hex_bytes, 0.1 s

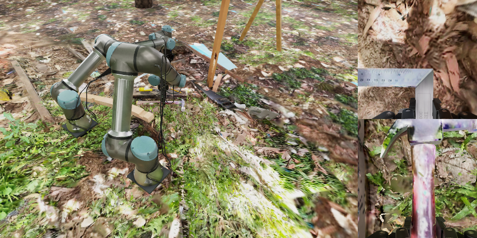R -110 972 1250, -1 100 0, -3 0 -100, 35. L -94 916 1688, 0 100 0, 73 0 68, 25. Camera 1040, 0 67 74, 100 0 0

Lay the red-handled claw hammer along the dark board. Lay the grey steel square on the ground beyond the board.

800800842800800800FFF80080184C800800800FF9
